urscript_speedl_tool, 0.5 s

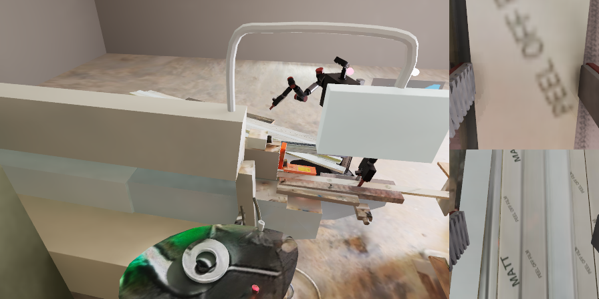R 451 1072 2373, -47 83 31, 57 1 82, 70. L 876 1159 1380, -19 98 3, 19 1 98, 58. Camera 1412, 0 55 84, 100 0 0

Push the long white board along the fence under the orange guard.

speedl(in_tool([0.000, 0.000, 0.000, 0.00, 0.00, 0.00]), a=5) # right
rq_move(0) # right
speedl(in_tool([0.054, -0.001, 0.009, -0.01, 0.11, 0.00]), a=5) # left
rq_move(191) # left
